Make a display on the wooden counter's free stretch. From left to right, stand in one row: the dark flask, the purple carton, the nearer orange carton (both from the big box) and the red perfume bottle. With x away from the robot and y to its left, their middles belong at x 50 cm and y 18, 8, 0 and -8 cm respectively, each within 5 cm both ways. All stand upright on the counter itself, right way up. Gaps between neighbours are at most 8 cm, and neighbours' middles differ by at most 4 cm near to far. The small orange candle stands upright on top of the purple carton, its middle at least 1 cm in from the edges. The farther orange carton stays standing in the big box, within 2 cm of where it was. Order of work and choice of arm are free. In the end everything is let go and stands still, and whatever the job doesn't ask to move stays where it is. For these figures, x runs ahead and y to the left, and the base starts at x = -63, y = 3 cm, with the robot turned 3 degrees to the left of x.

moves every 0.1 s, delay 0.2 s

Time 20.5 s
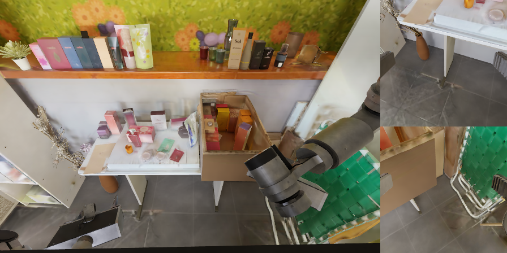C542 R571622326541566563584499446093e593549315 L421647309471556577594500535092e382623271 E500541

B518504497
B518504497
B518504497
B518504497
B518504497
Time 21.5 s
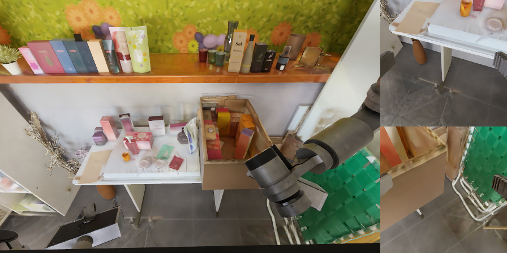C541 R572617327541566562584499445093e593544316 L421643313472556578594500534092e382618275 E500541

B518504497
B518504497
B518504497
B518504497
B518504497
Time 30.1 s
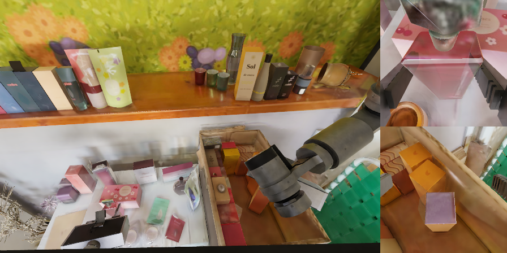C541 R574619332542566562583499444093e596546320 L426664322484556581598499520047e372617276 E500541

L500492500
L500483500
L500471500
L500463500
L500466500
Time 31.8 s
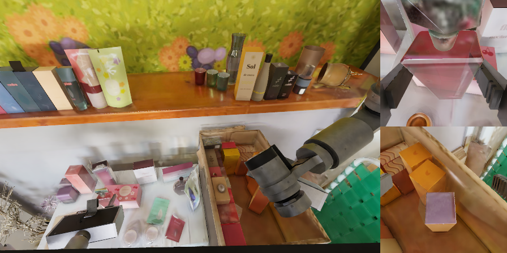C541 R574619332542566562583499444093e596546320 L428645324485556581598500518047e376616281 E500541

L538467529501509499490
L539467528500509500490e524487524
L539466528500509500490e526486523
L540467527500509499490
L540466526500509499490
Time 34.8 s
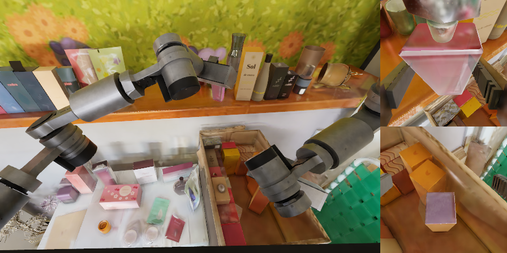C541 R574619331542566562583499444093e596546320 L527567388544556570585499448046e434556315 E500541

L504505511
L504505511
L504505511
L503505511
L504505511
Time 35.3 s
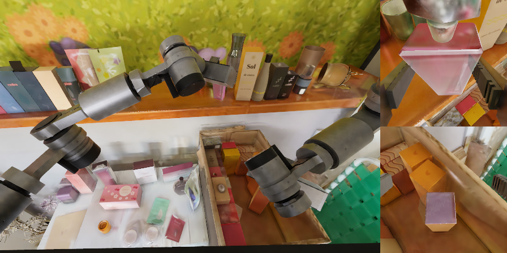C541 R574619331542566562583499444093e596546320 L528570394544556570585499447046e436556314 E500541

L504505511
L504505511
L504505511
L504505510
L504506510
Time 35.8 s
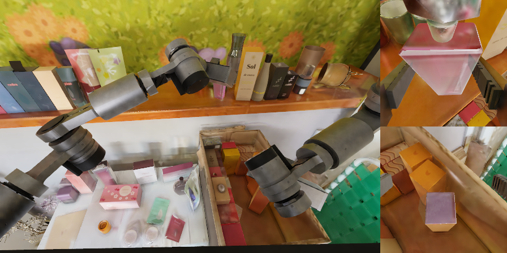C541 R574619331542566562583499444093e596546320 L530573400544557570585499447046e440556313 E500541

L503507507
L502507503
L501505501
L500504500
L500502500500500500520
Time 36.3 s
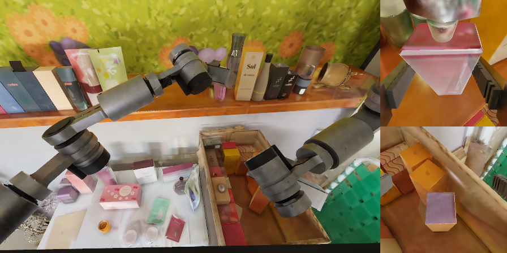C541 R574619331542566562583499444093e596546320 L531576404544556570585499447046e443556311 E500541

L500500500500500500520
L501499500500500500517
hold
hold
hold
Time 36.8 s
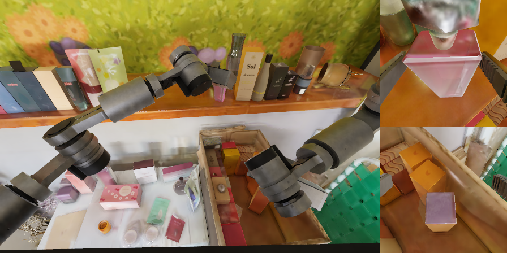C541 R574619331542566562583499444093e596546320 L531577404544556570585500447065e443557311 E500541

hold
L495491493
L491481486
L483471479
L478465472
L473466470
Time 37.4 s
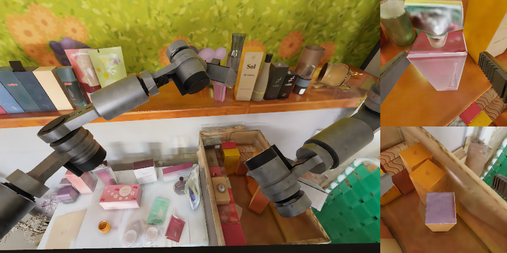C541 R574619331542566562583499444093e596546320 L530572399545557569584500446065e439555313 E500541

L471468469
L471470469e472486506
L471469468e473483505
L476475474
L482481480
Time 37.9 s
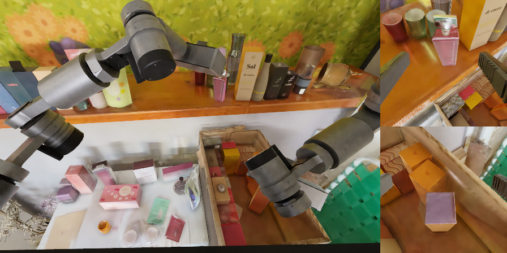C541 R574619331542566562583499444093e596546320 L516555382544556570584500446065e425550317 E500541

L491490490
L498496498
hold
hold
L500504501500502501500e497502501
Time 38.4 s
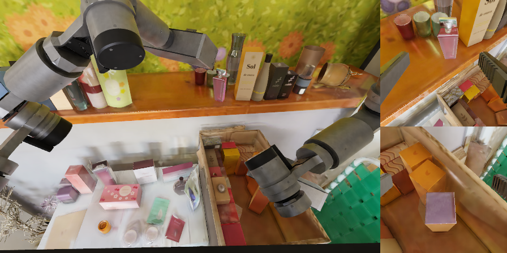C541 R574619331542566562583499444093e596546320 L510548375545556570584500446065e418546318 E500541

L500515501501505504500e490504502
L500531502502510509500e482506503
L498549502502515512500e475510503
L494566499500518514500e469513503
L489582494498520516500e465515501
L483594487496522515500e462516499
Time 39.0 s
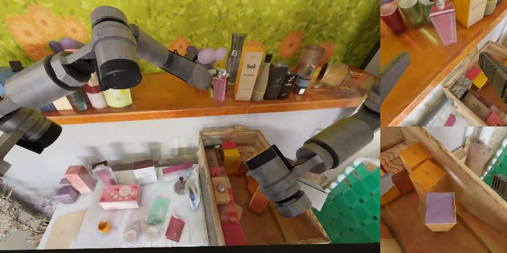C541 R574619332542566562583499444093e596546320 L510564375548561563572513432065e411549318 E500541

L476601478493522513500e460518497
L470603470490521510500e460519495
L466599462488519507500e462519492
L464589458487515504500e464518491
L466576457488511501500e468515490
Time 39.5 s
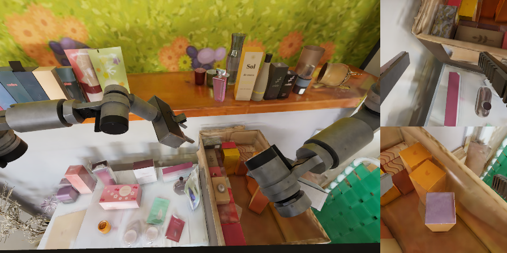C541 R574619332542566562583499444093e596546320 L497620362552580530531515406065e390558317 E500541

L471560461490508499500e473513490
L477542469492505499500e481510492
L487523481495502499500e489505495
L495508494e496502498
hold
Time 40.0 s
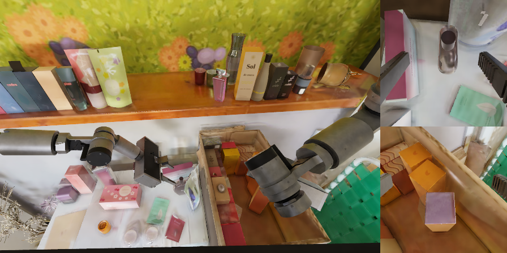C541 R574619332542566562583499444093e596546320 L483649344554583509517499402065e378565313 E500541

hold
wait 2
L502505500
L504509500
L505511500
L505511501
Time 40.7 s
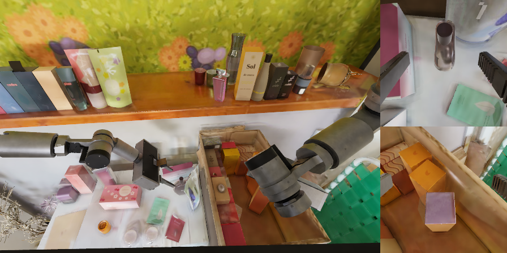C541 R574619332542566562583499444093e596546320 L484650344555583509517499402065e377566312 E500541

L505512501
L505511501
L505511500
L505511500
L505511500
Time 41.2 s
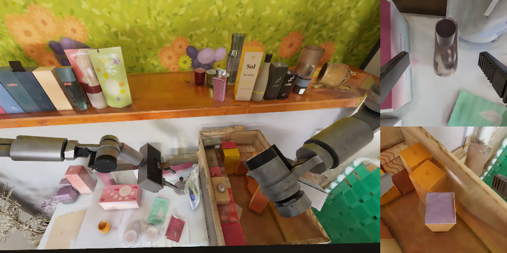C541 R574619332542566562583499444093e596546320 L486657345555583509517499402065e381570313 E500541

L505512500500501500500
L505511501
L505511500
L505511500
L505512500
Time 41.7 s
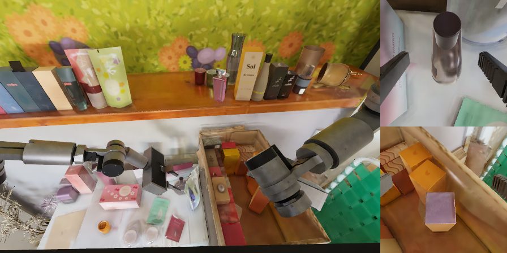C541 R574619332542566562583499444093e596546320 L489663345555583509517499401065e384573313 E500541

L505511501
L504511501
L504511500
L505511500
L503506500500501500460
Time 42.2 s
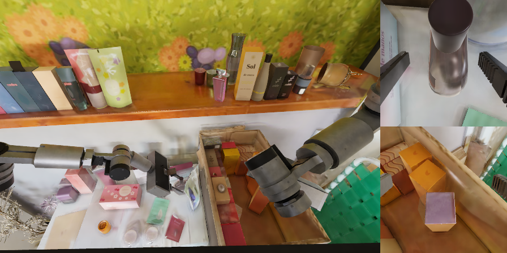C541 R574619332542566562583499444093e596546320 L491668346555583509517499401065e387576314 E500541

L501501499500501500460
L500500500500500500460
L500500500500500500460
L500499500500500500466
L500499500500500500466
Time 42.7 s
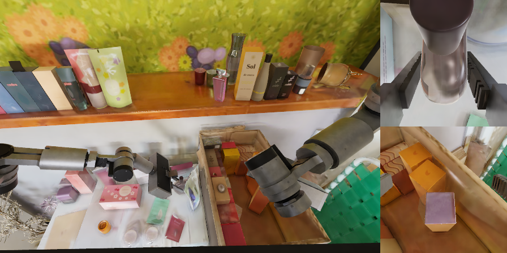C541 R574619332542566562583499444093e596546320 L492670346555583509516500401035e389578314 E500541

L500500500500500500466
L498492503
L496485506
L494476507
L495466507
L498467505
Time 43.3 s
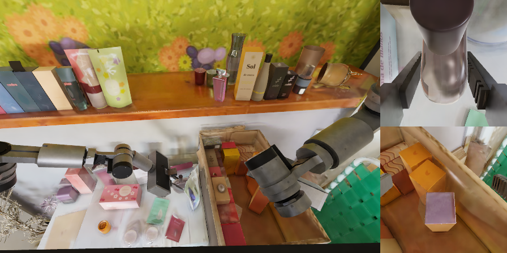C541 R574619332542566562583499444093e596546320 L490665346555583508515499401035e388575314 E500541

L500472502
L500485500
L500495501
L500499500
hold
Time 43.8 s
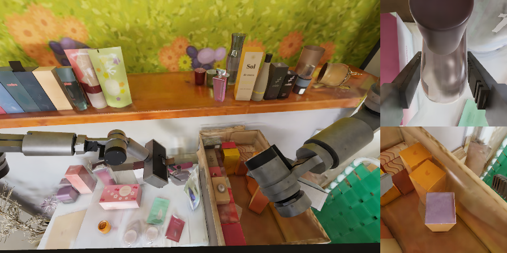C541 R574619332542566562583499444093e596546320 L490654348555583508515500401035e385568315 E500541

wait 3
L497489503500496500490
L495478505500493500490
L491462508500490500490
L489451510500487500490
L488446512501485501490
L488445511501485501490
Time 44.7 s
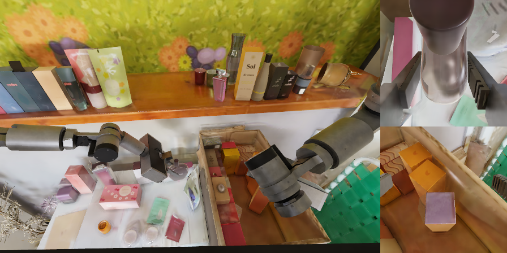C541 R574619332542566562583499444093e596546320 L487640350553584515531498405035e381559314 E500541

L488445512501485500490
L487445512501484500490
L488445512501483500490
L489446513501483500490
L489449513501483500490
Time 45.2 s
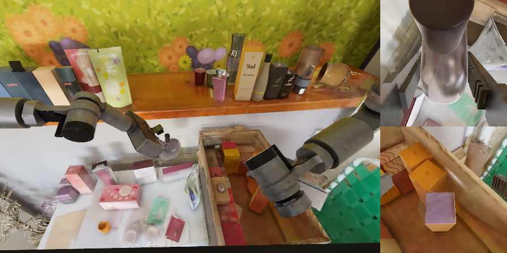C541 R574619332542566562583499444093e596546320 L481615355546584529556499417035e378543312 E500541

L490451513501483500490
L491455514501483500490
L492458514501483500490
L492462515500483501490
L493465515500483501490
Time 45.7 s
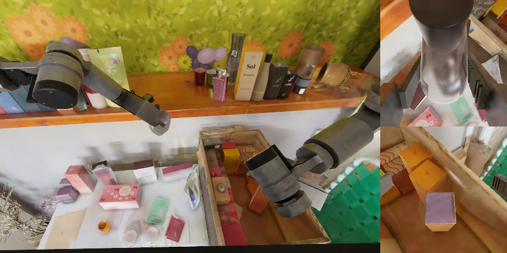C541 R574619332542566562583499444093e596546320 L474588363532584545582499443035e383525308 E500541

L494471515501483500490
L495476515501483500490
L497479516500482500490
L498483516500483500490
L498486516500483501490
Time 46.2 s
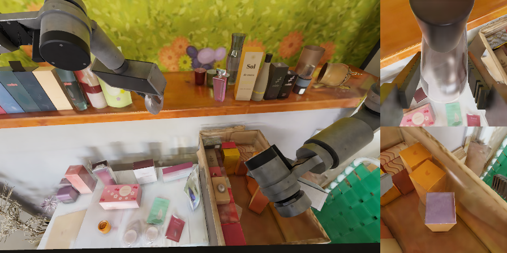C541 R574619332542566562583499444093e596546320 L471574371518583552595499469035e393515305 E500541

L498487517500482501490
L499488516500484500490
L499489515500485500490
L498494513500488500490
L499500512501491500490
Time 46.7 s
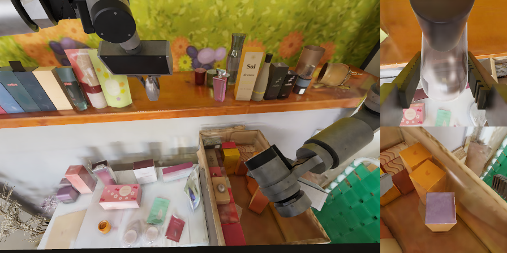C541 R574619332542566562583499444093e596546320 L470567380500584555600499500035e409510304 E500541

L498504511500494500490
L498507510500497501490
L498509509
L497509509
L498510508
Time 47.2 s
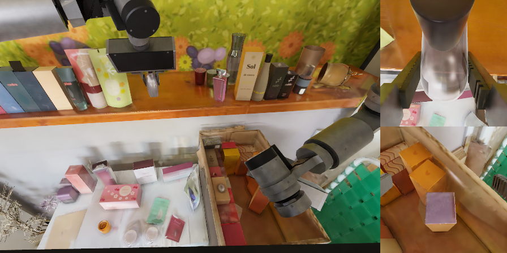C541 R574619331542566562583499444093e596546320 L469568386493583555599500513035e417512305 E500541

L498510508
L498510508
L498510508
L498510508
L498510508
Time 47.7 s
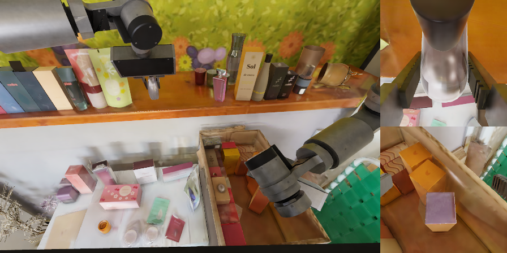C541 R574619331542566562583499444093e596546320 L468573389493583555599500513035e417515307 E500541

L498510508
L498510508
L498511508
L498511507
L498510504
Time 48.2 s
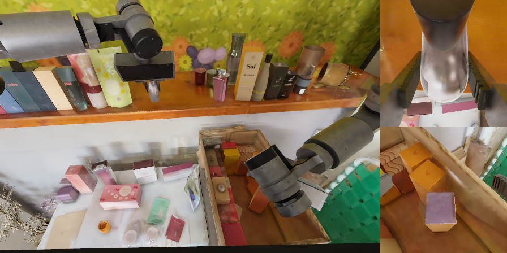C541 R574619331542566562583499444093e596546320 L467579394493583555599500513035e418519309 E500541

L499508502
L500506501
L500504501
L500502500500499500520
L500500500500499500520
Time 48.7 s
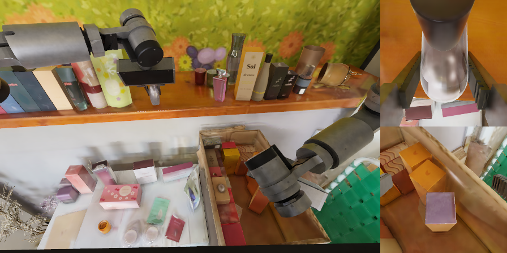C541 R574619331542566562583499444093e596546320 L467583395493583555599500513035e417521310 E500541

L500499500500500500517
hold
hold
hold
hold
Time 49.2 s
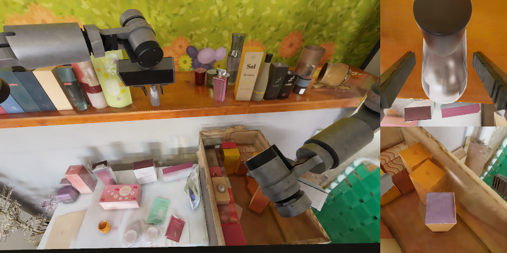C541 R574619331542566562583499444093e596546320 L467583396493583555599500514053e417519309 E500541

L501490492
L502481484
L504470473
L504464465
L504464460500500500513
L505467457500500500513
L505468456500500500506
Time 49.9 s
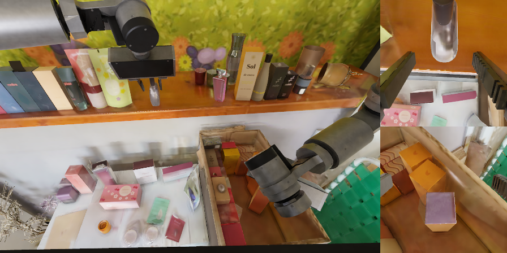C541 R574619331542566562583499444093e596546320 L469570383492583555599500513057e415511305 E500541

L505468457
L505469458
L505468457
L504474465
L504480473
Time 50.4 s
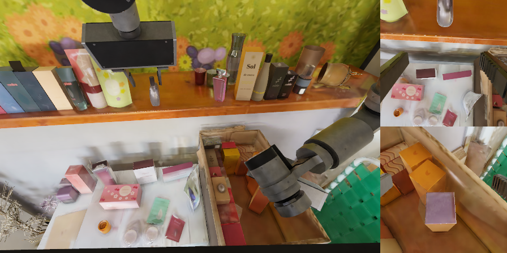C541 R574619332542566562583499444093e596546320 L471554359492583555599500514066e413499295 E500541

L502490486
L500498497
hold
hold
L501501500500501500500e498501501
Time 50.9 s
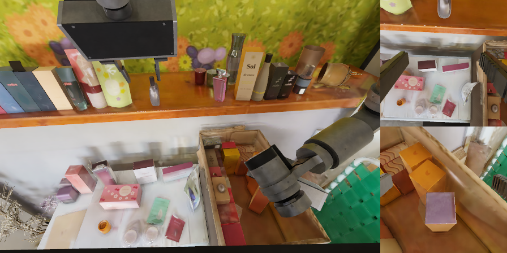C541 R574619332542566562583499444093e596546320 L473546350493583555599499513066e413495290 E500541

L504507499498504499500e496505506
L507516498495508499500e493511513
L511523497492512499500e491517520
L514529496490515498500e489524525
L517533494489518496500e486531529
L518536492488520494500e483538531
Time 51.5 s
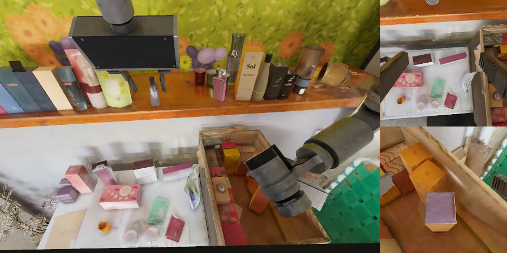C541 R574619332542566562583499444093e596546320 L477555349501588548600499499066e410501296 E500541

L519537490488521492500e481545531
L519537488488522490500e479553530
L517536487489523487500e478559527
L514534488490522485500e476565522
L511530489492520483500e477570516
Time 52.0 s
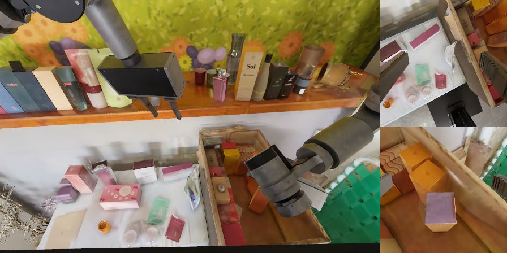C541 R574619331542566562583499444093e596546320 L487573344529593523591481462066e401524311 E500541

L508528491494518481500e476573509
L503527495496515480500e476575501
L498526498497512480500e477575493
L493527500498508481500e478572485
L487527503501505482500e477569477
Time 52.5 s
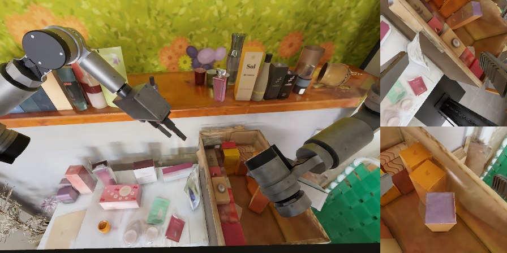C541 R574619332542566562583499444093e596546320 L491588339562578498560450437066e388561316 E500541

L481528505503502483500e478565470
L477530507503500485500e479560464
L473531507504498487500e481552461
L471531506505496490500e481545459
L470531505505495492500e483538459
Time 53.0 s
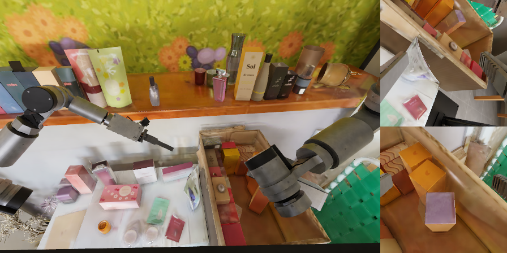C541 R574619331542566562583499444093e596546320 L482603342585553497536439430066e376596300 E500541

L470530504505495494500e486531460
L471528502504495496500e488524464
L474524500503495498500e489518468
L479520500503496499500e492513474
L485514500503498500500e495508482
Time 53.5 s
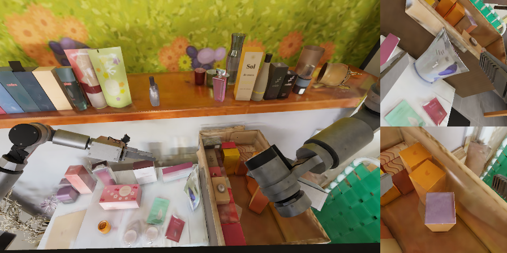C541 R574619332542566562583499444093e596546320 L467617344589544509536442427066e369612281 E500541

L491508499e497504489
L496503499e498502495
hold
hold
hold
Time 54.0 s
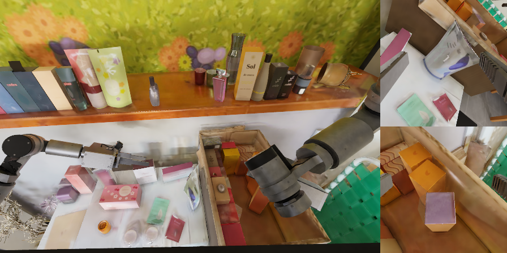C541 R574619332542566562583499444093e596546320 L462621344589543513538443427066e367616275 E500541

hold
L502501499501500499500e502503496
L505503496503500498500e506509491
L509505493506500497500e512516484
L512507490509499496500e518523475
L512510488510498494500e524528465
L509511487511496494500e529529456
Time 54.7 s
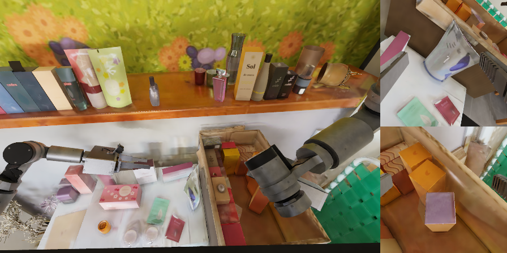C541 R574619332542566562583499444093e596546320 L465623341591539517536449422066e373622267 E500541

L503514488512493495500e533527447
L494518489512489497500e536523438
L484522488511485499500e540517430
L472528487509482502500e542508426
L461536483506481506500e542498426
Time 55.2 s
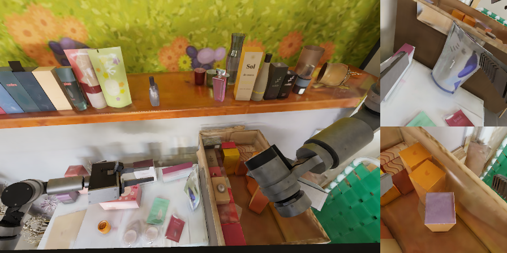C541 R574619332542566562583499444093e596546320 L464631335588526539546467418066e390633239 E500541

L451542476502479510500e542489426
L445545469499480514500e540480431
L441547461497482517500e539474437
L443544455494484517500e536470445
L447538452493487516500e531469454
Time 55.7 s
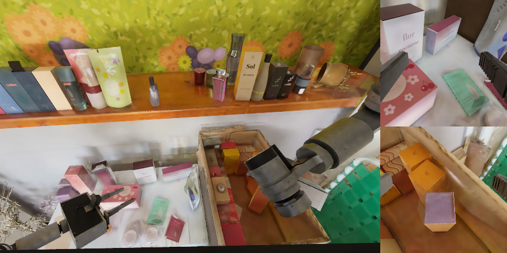C541 R574619332542566562583499444093e596546320 L438652322562539568578485439066e411629204 E500541

L455530454493490515500e525471465
L467521463494493512500e519477475
L481511478496496506500e510487487
L493504491498498502500e504495495
L499501498
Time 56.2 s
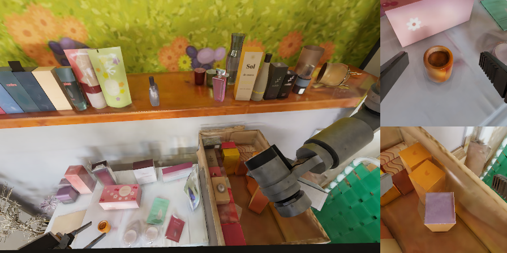C541 R574619332542566562583499444093e596546320 L417666302539558571588499453066e423617187 E500541

hold
hold
hold
R500505500500500501487
R500510500500500501487
R500512500500500500494
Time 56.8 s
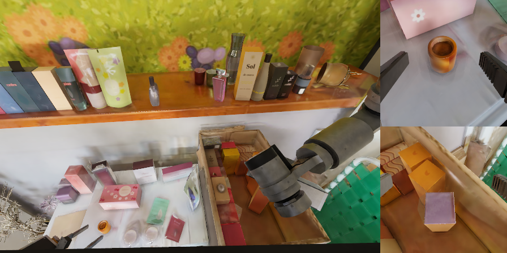C541 R574620332542566562583500444085e596547320 L416666302538559571589499454066e424616186 E500541

R500512501
R499512501
R500513500e502515501
R500513500499499500500e503517501
R500512500
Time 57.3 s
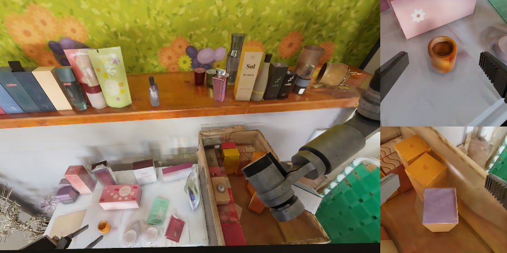C541 R574626332542566562583500444080e596551321 L416666302538559571589499454066e424616186 E500541

R500512501
R500513501
R500513500
R499512500
R499511501
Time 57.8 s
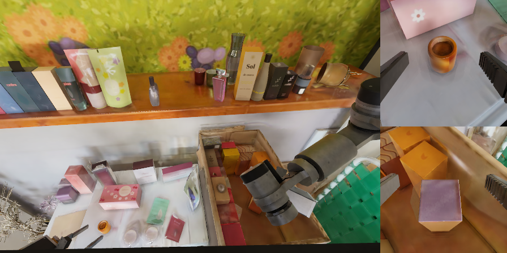C541 R575633332541567562583499445080e596558321 L416666302538559571589499454066e424616186 E500541

R500512501500499500500e503515499
R500512500e504517499
R501512500
R500512501
R500513500
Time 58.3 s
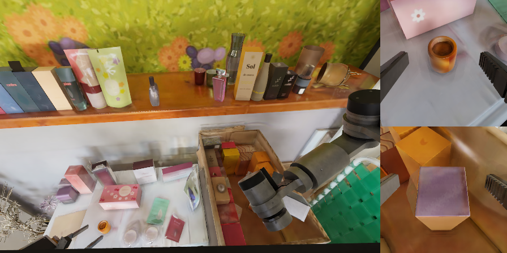C541 R574639333541567562584500446080e596563321 L416666302538559571589499454066e424616186 E500541

R500513500
R500512501
R500512501
R499511500500499500500
R499506500500499500460e503509498
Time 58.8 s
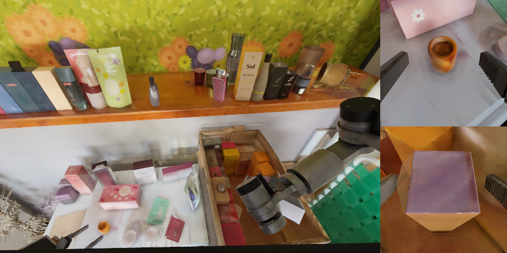C541 R575645333541567562584499446080e596568320 L416666302538559571589499454066e424616186 E500541

R500501500500500500460e504506499
R501500500500500500460
R500500500500500500460
R500500500500500500460
R500500500500500500460
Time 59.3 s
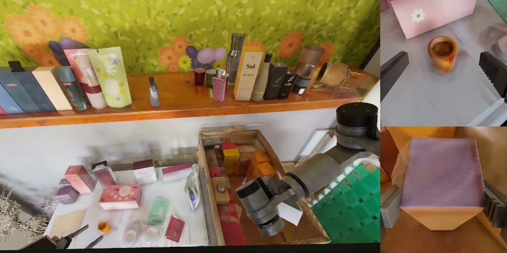C541 R574648333540567563584499446049e597570320 L416666302538559571589499454066e424616186 E500541

R500500500500500500460
R498489498
R495478496
R497462498
R499451500
